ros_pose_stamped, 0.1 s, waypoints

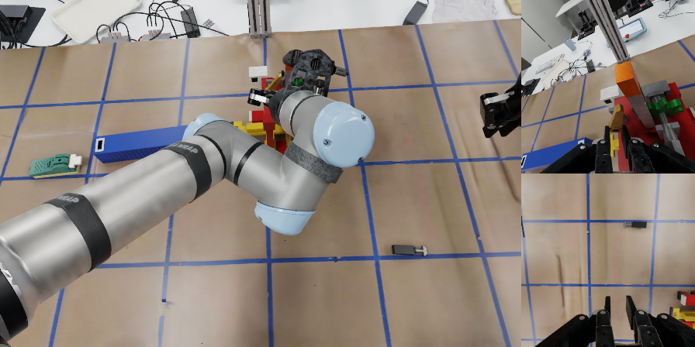R 472 -402 291, 0 0 -100, -1 100 0, 23. L 607 -20 232, 70 31 -64, 0 -90 -43, 19. Camera 178 -25 797, 41 4 -91, -2 -100 -6
right_pose: {position: {x: 0.4716, y: -0.4024, z: 0.2905}, orientation: {x: -0.004, y: 1.000, z: 0.000, w: 0.002}}
right_gripper: {position: 0.0234}
left_pose: {position: {x: 0.6068, y: -0.0196, z: 0.2324}, orientation: {x: -0.902, y: 0.085, z: -0.372, w: 0.205}}
left_gripper: {position: 0.0188}

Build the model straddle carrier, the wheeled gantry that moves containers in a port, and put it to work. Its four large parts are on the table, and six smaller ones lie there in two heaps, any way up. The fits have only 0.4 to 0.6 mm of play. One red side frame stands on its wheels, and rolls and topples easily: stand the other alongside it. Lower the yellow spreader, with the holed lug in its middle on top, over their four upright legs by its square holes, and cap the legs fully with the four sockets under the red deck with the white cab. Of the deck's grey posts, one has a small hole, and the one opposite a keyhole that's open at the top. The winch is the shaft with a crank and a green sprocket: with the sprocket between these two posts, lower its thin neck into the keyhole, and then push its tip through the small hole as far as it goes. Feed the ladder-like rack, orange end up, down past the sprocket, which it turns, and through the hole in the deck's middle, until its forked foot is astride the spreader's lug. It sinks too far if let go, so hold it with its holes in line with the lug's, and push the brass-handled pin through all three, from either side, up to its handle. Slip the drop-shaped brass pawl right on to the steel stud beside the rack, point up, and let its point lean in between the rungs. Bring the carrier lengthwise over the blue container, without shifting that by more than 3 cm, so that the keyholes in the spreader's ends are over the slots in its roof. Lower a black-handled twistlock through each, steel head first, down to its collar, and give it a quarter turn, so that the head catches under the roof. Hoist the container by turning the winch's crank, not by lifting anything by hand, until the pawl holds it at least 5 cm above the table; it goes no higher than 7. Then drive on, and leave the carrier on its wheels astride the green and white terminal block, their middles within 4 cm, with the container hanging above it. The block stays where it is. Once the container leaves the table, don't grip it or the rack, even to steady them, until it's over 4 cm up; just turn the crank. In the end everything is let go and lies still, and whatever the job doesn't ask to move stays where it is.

right_pose: {position: {x: 0.4725, y: -0.4029, z: 0.2900}, orientation: {x: -0.004, y: 1.000, z: 0.000, w: -0.002}}
right_gripper: {position: 0.0232}
left_pose: {position: {x: 0.6105, y: -0.0202, z: 0.2333}, orientation: {x: -0.902, y: 0.082, z: -0.372, w: 0.204}}
left_gripper: {position: 0.0000}
